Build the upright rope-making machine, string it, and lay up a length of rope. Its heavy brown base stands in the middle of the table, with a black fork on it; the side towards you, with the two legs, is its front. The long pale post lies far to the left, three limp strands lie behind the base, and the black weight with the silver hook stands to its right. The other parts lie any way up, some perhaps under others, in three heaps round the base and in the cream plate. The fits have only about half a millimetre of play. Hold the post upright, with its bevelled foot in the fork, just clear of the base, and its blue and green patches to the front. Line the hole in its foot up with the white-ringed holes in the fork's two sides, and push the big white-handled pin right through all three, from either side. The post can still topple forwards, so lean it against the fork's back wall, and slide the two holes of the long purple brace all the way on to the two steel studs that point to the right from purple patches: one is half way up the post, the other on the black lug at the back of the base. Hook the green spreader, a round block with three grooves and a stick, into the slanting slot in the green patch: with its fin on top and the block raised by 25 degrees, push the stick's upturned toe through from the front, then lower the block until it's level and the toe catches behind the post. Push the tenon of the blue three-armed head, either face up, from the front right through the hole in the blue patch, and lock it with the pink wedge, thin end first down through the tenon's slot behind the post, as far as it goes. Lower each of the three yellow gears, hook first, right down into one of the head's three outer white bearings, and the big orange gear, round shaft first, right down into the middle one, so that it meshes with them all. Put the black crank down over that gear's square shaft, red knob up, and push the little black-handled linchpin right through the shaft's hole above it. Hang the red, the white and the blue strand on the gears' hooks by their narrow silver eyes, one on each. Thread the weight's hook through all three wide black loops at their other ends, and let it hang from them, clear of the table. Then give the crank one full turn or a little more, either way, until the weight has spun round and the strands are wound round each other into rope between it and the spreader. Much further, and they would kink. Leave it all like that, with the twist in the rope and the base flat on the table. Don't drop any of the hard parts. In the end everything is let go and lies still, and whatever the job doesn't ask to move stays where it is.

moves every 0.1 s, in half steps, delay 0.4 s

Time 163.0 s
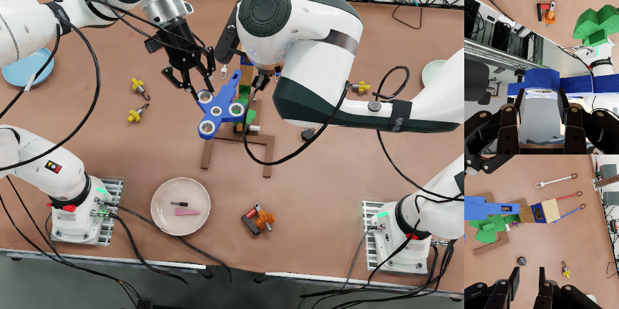C567 R524665373515589544542454578028e626618308 L487681362548561437578503562042e380618317

R494502502 L502512538498482502490
L500514532498486502490
R504496500 L499512522496490502490
R506496500 L501512516498490502490
R506498500 L501512514498492502490
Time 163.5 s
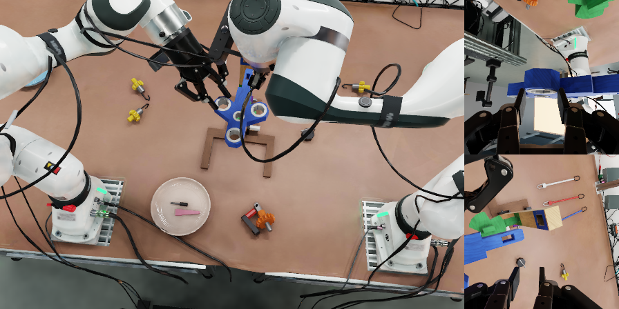C567 R521666374515589543539454580028e624619310 L495676357559561447567500575042e375620305

R506500500 L501510514498492502490
R504500500 L501510510498492502490
R504500498 L500508506498494502490
R504500498 L500506502
R504500498
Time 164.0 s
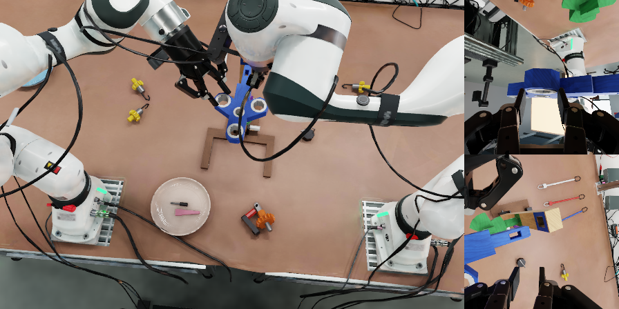C567 R521666374515589543539455580028e623619311 L495677359560561448565500576042e375620306

R504500500
R504500500
R504500500
R504502500
R504502500
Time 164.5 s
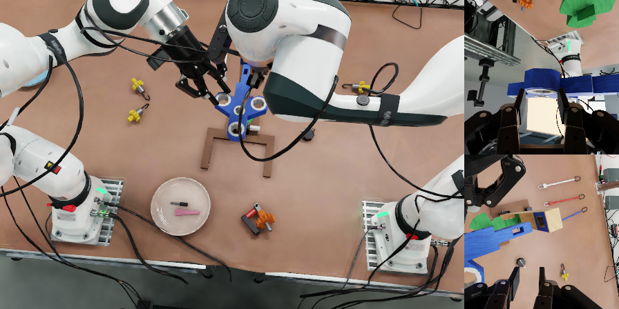C567 R521666374515589543539454580028e624619310 L495678360561561449563502578042e375620306

R504502500
hold
hold
hold
hold
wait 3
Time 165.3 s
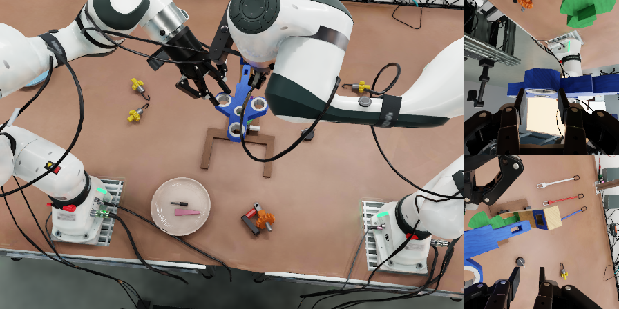C567 R522666374516589543539454580028e624619310 L495678360561561449563502578042e375620306

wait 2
L500496506498498502490
L503494512498496504490
L503492514498496506490
L505492516498498506490
L505496518498498506490
L505500518498500506490
L503504520498502506490
L503506516500502506490
L503508514500504506490
L503510512498504506490
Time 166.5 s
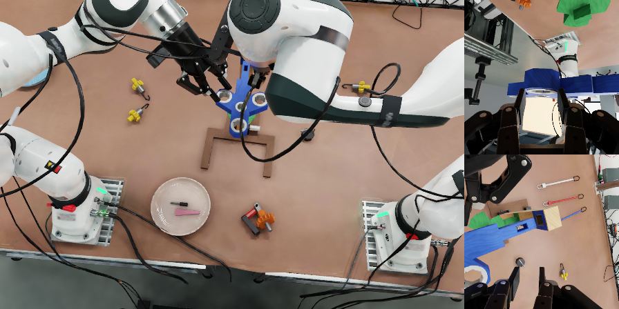C567 R522666374515589543539454580028e624619310 L496676362562561451560504580042e376620306

L503512512498504506490
L503512512498504506490
L503512512498504506490
L501512510500504506490
L501508508500504504490
L500504502
hold
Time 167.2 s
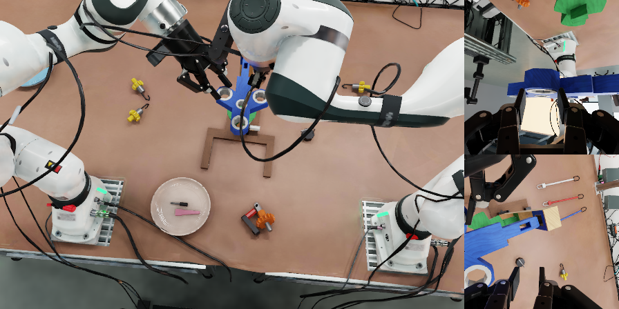C567 R522666375515589543539454580028e624619310 L496676363562561451560504580042e376620306

L498498494
L495498492
L495498492
L496498494
L496498494
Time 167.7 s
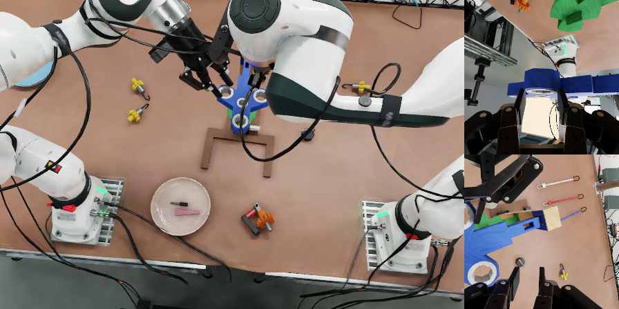C567 R522666375515589543539454580028e624619310 L497677365560562450561505579042e378619309

L496498496
L496498496
L496498498
L496498498
L496498498
L496500498
L496500498
L496502498
L496504498
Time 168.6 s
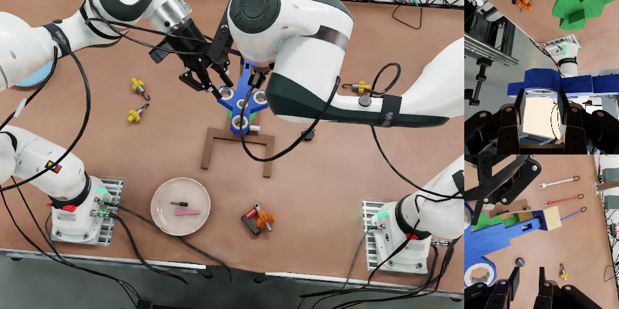C567 R522666375515589543539454580028e624619310 L497677364560562449561505579042e378619309

L498506498
L498504500
hold
hold
hold
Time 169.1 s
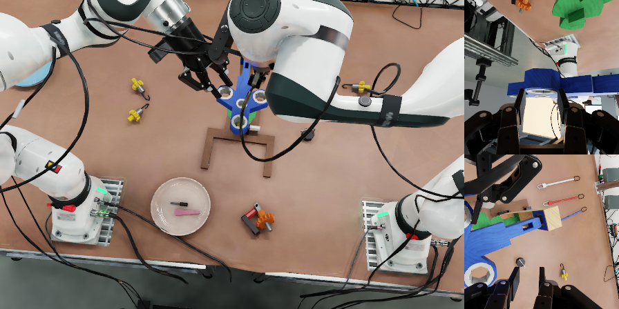C567 R522666374515589543539454580028e624619310 L496677364560562450561505579042e377619309

hold
L502498504
L504496506
L505496508
L505496510
L505496512
L505498514
L507498516
L507498516
L509498515
L509498513
L509498513
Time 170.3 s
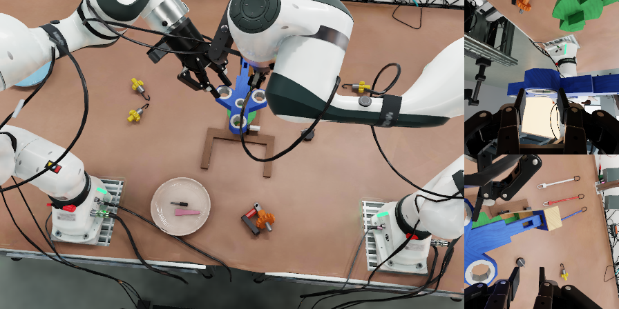C567 R522666374515589543539454580028e624619310 L495677365560562450561505579042e377619309

L509498513
L509498513
L509498511
L509500511
L509502509
L507504508
L504504504
hold
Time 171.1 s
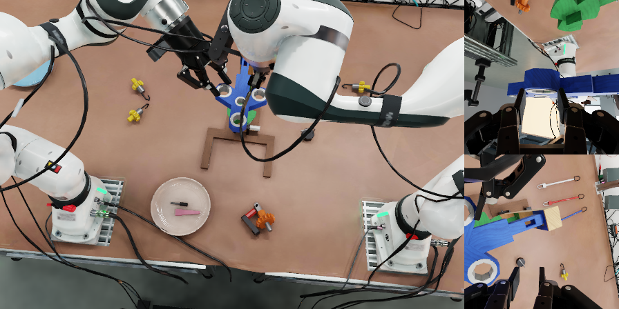C567 R522666374515589543539454580028e624619310 L496676366560563450561504579042e377619309

hold
hold
L498498496
L498498496
L498498498
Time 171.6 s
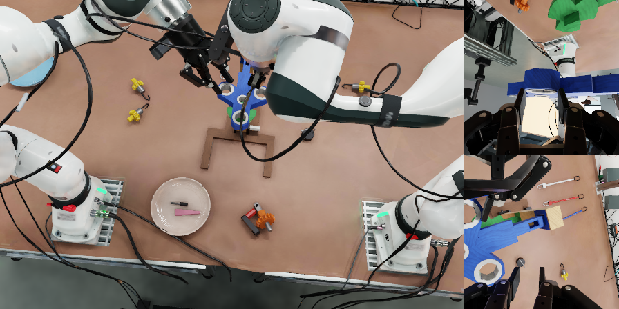C567 R522666374515589543539454580028e624619310 L497677367560562449561506579042e378618311

L496498498
L496498498
L496498498
L496498498
L498498496
L498498496
L498498496
L498498498
L496498498
L496500500
L496500506
L499500510
L501500514
L501500518
L503500520
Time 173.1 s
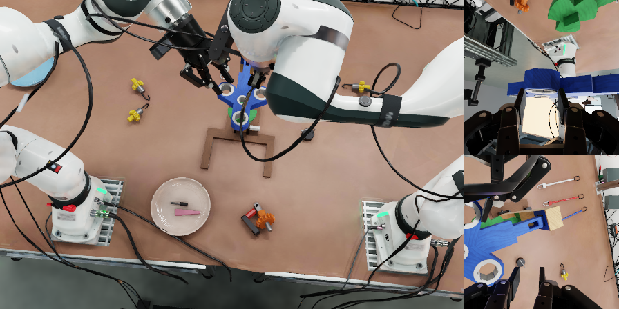C567 R522666374515589543539454580028e624619310 L497677367560562450561505579042e378618311

L506500524
L508500526
L510500527
L512498529
L512498533
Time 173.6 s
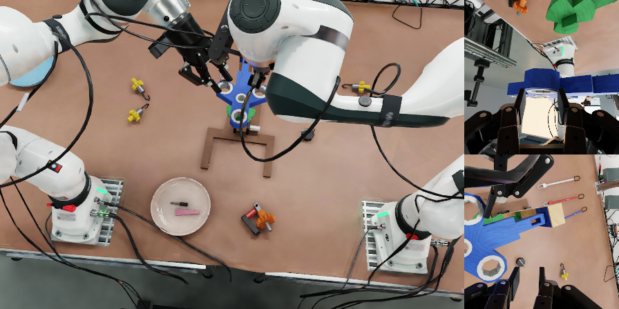C567 R522666374515589543539454580028e624619310 L496677369560563451560504580042e379618311

L514498537
L515498541
L515498543
L517498545
L517500547
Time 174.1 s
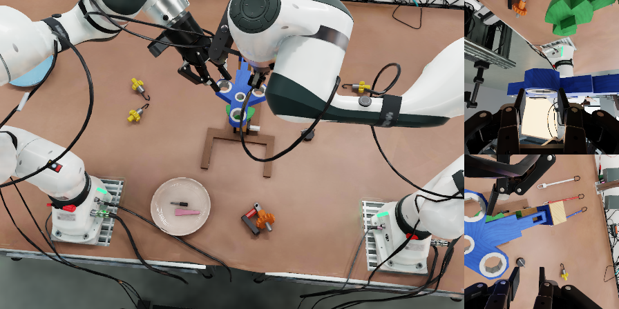C567 R522666374515589543539454580028e624619310 L495677370560563451561504579042e379618311

L517500549
L517500553
L518500555
L520500557
L520502559
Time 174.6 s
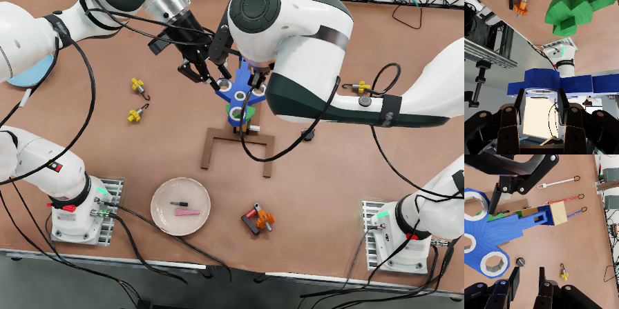C567 R522666374515589543539454580028e624619310 L495677370559563450562505578042e380618313

L520502561
L520502563
L518502565498494498490
L518502565
L518502561
